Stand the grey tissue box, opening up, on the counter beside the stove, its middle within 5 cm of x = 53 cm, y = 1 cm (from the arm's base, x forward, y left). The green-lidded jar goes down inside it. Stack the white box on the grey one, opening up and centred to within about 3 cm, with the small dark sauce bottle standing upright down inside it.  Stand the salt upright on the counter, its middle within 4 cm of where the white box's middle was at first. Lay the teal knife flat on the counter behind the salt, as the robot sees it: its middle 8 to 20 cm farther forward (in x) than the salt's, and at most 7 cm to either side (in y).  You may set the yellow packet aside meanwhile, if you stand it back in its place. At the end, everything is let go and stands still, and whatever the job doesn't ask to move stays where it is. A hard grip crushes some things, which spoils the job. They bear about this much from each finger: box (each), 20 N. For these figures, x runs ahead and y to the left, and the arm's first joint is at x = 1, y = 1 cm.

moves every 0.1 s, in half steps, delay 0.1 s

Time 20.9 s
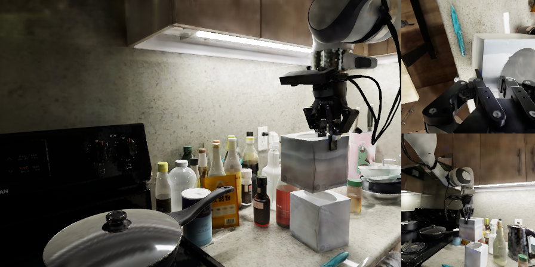C507 R573530406501600504459497591027e615437295

R378568418496468505500
R393602424498468506500
R420630445498478508500
R439648459498488508500
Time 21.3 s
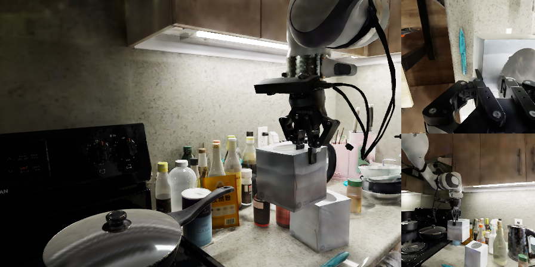C507 R555539392502600504444498583027e614437294

R461648478498494508500
R472642490498498508500
R480620498498500508500
R483602501500502506500
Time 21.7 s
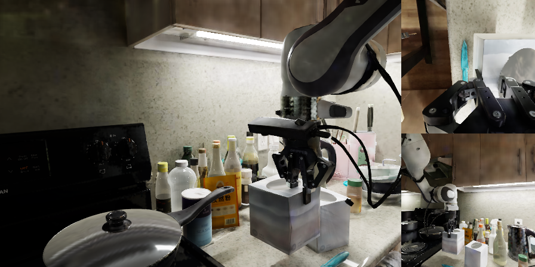C507 R552557389501600503442498581027e611437299

R484578506
R486562506
R487546509
R489538509
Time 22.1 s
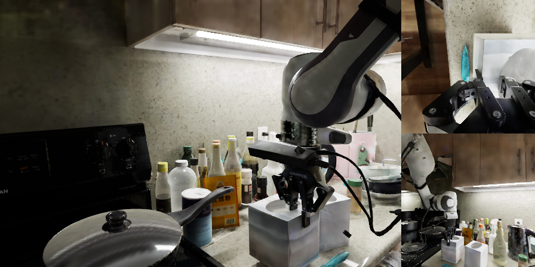C507 R552568388499600502442498582027e609438305

R489530509
R489526507
R489520507
R489516507
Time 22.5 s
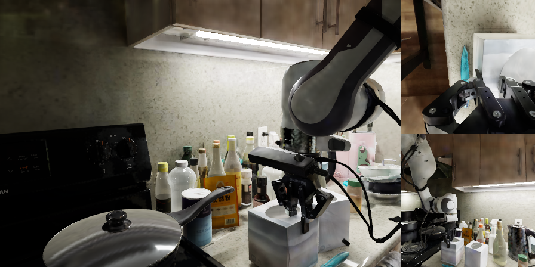C507 R551572388499600502443498582027e608438308

R489514507
R491512508
R492512506
R495508503
